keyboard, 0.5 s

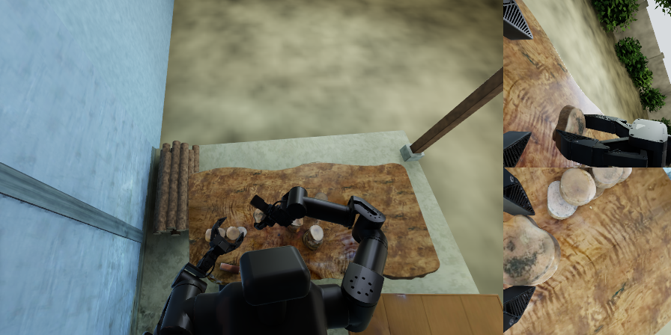R 49 1171 298, -30 93 20, 54 -1 84, 82. L -73 1142 261, 50 35 80, 74 30 -60, 103. Camera 1310, 0 90 44, 100 0 0

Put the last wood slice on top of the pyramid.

R> a37 r40 w25 i4 e3 j6 x19 L> d61 r25 w46 i4 q1 j5
